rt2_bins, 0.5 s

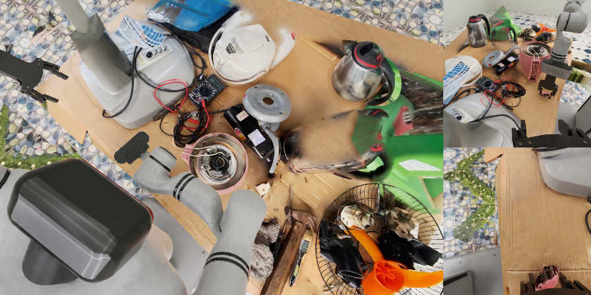R 186 92 26, 2 22 -98, 99 -16 -2, 43. L 199 361 285, 24 -66 -71, -94 -34 0, 59. Camera 158 -155 960, 20 14 -97, 57 -83 0

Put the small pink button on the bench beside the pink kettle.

0 130 129 125 128 126 126 255 128 128 128 128 128 128 20
